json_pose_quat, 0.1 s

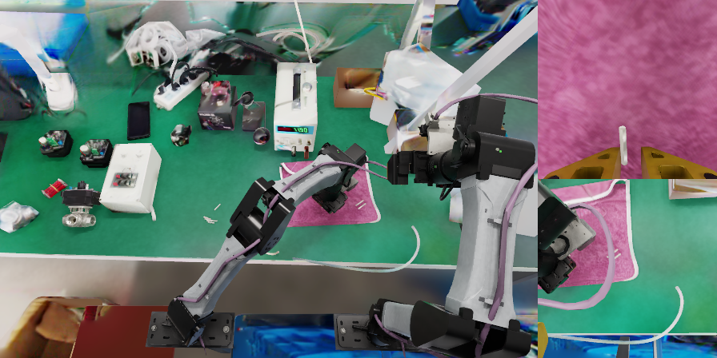R 277 -275 308, 46 0 -89, -1 -100 -1, 94. L 340 -125 17, 3 -4 -100, -74 -68 0, 11. Camera -86 35 887, 51 1 -86, 1 -100 0
{"right": {"position": [0.277, -0.275, 0.308], "rotation": [0.003, -0.972, 0.004, -0.235], "gripper": 0.094}, "left": {"position": [0.340, -0.125, 0.017], "rotation": [0.010, 0.915, -0.403, 0.023], "gripper": 0.011}}

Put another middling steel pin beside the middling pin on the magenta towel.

{"left": {"position": [0.341, -0.116, 0.043], "rotation": [0.009, 0.915, -0.402, 0.024], "gripper": 0.010}}
